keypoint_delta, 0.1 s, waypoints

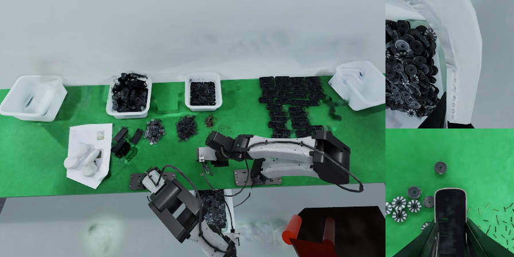R 67 818 279, -36 92 17, -7 -21 98, 30. L 59 907 -29, -2 98 20, 6 20 -98, 2. Camera 838, -2 89 46, 100 2 0

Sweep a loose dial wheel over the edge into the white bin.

R504503477505501498509508488 L500500500501500503501502494
